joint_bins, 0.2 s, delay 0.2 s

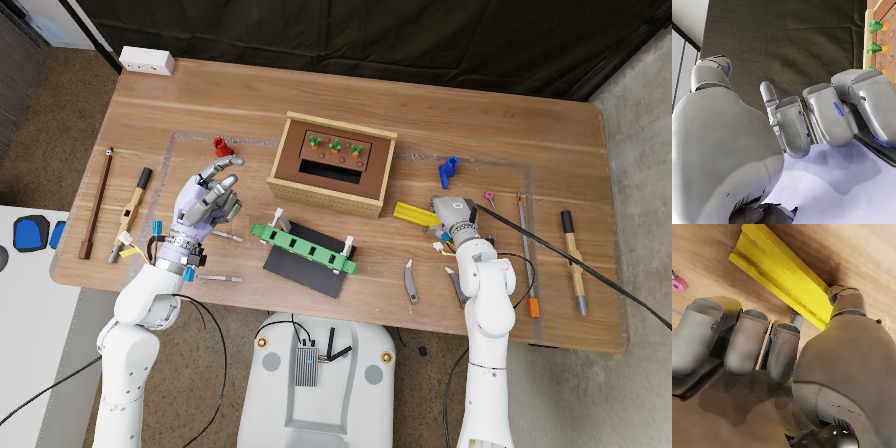R joints -47 -17 -1 -91 -74 7 42, 607 -271 14, 3 -1 -100, -96 27 -3, 37, tips -64 -138 231, -62 -186 232, -30 -142 132, -9 -145 128, 10 -152 121. L joints 66 16 -6 -122 -44 24 1, 566 145 329, 30 -87 40, 84 4 -54, 40, tips -58 148 216, -57 198 218, -24 158 120, -4 160 116, 15 166 107. Camera 337 -46 882, 26 2 -96, 8 -100 0

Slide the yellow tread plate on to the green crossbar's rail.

129 127 131 115 131 127 143 0 128 128 128 128 128 128 128 128 128 128 128 128 128 128 128 128 128 128 128 128 128 128 110 128 128 128 128 128 128 128 128 128 128 128 128 128 128 128
